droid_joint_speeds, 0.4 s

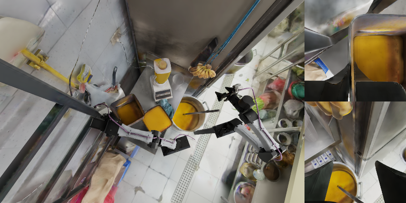R joints 7 34 29 -10 1 0, 273 -194 213, 96 12 -25, 12 -99 0, 83. L joints 58 126 140 -77 35 35, 321 589 236, 68 0 -73, 18 -97 16, 5. Camera 98 386 1156, 25 -7 -96, -30 -95 -1

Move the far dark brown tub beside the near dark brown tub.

[0.00, 0.00, 0.00, 0.00, 0.00, 0.00, 0.03, 0.27, 0.03, 0.15, -0.24, 0.20, 0.31, 1.00]
